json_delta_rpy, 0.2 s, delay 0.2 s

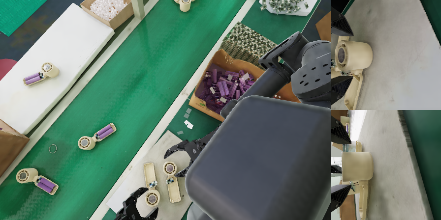R 118 69 54, 19 84 -51, -97 23 3, 76. L 94 213 51, -15 -54 -83, 96 -28 0, 75. Camera 164 58 851, 17 -18 -97, -72 -70 0

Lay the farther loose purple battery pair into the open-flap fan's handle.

{"right": {"position": {"x": -1.8, "y": -18.8, "z": 19.4}, "rotation": {"roll": -0.2, "pitch": 1.5, "yaw": -1.3}, "grip": 0.54}, "left": {"position": {"x": 6.6, "y": 14.6, "z": 26.5}, "rotation": {"roll": 0.7, "pitch": -0.3, "yaw": -1.3}}}
